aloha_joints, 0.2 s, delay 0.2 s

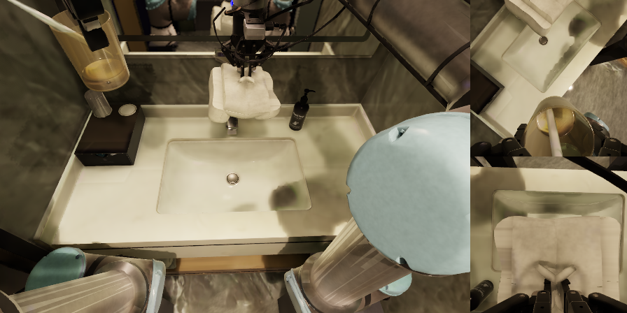R joints 106 -86 80 -83 -90 15, 458 -65 371, 0 0 -100, -3 100 0, 14. L joints -97 -73 -59 -138 90 -137, 216 176 601, 0 0 -100, -77 -64 0, 72. Camera -111 -1 763, 60 -5 -80, -4 -100 3
[-1.699, -1.268, -1.033, -2.410, 1.570, -2.392, 0.83, 1.858, -1.502, 1.389, -1.457, -1.575, 0.259, 0.16]

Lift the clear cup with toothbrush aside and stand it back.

[-1.699, -1.268, -1.033, -2.410, 1.570, -2.392, 0.37, 1.500, -1.708, 1.714, -1.577, -1.576, -0.099, 0.00]
